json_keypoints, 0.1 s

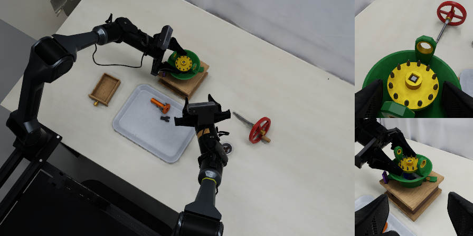R 354 -103 199, 68 60 -41, 66 -76 -2, 63. L 462 34 130, 24 -82 -52, -96 -29 1, 65. Camera -31 -272 1307, 26 17 -95, 54 -84 0
{"right": {"points": [272.4, -175.1, 249.0, 327.0, -71.2, 200.3, 381.4, -133.9, 198.4]}, "left": {"points": [432.3, 131.8, 193.1, 421.2, 21.4, 130.8, 502.1, 46.1, 130.1]}}

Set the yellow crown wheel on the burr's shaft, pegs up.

{"right": {"points": [278.8, -178.4, 228.5, 335.6, -88.2, 160.9, 379.8, -152.4, 157.5]}, "left": {"points": [418.5, 134.7, 231.5, 398.3, 27.2, 166.8, 479.7, 45.8, 164.4]}}
